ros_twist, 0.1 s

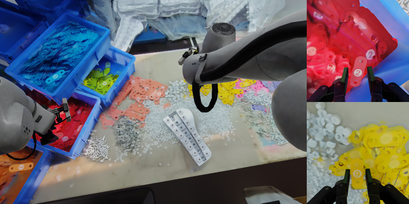R 575 -281 22, 1 0 -100, 69 -72 1, 35. L 432 334 76, 0 1 -100, -96 -26 0, 40. Camera 154 -2 790, 44 -7 -90, -16 -99 0

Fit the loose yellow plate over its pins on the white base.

right_twist: {linear: {x: 0.000, y: 0.000, z: 0.000}, angular: {x: 0.00, y: 0.00, z: 0.00}}
right_gripper: {position: 0.000}
left_twist: {linear: {x: 0.000, y: 0.000, z: 0.000}, angular: {x: 0.00, y: 0.00, z: 0.00}}
left_gripper: {position: 0.040}
